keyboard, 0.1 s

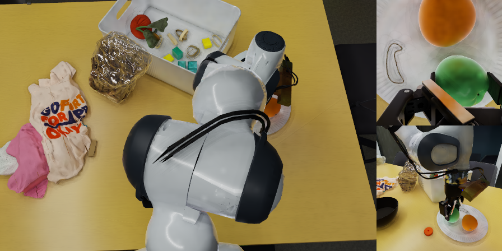R 186 971 483, 1 100 0, -17 0 -99, 67. Camera 1014, 0 92 40, 100 0 0

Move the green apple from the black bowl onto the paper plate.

> x34
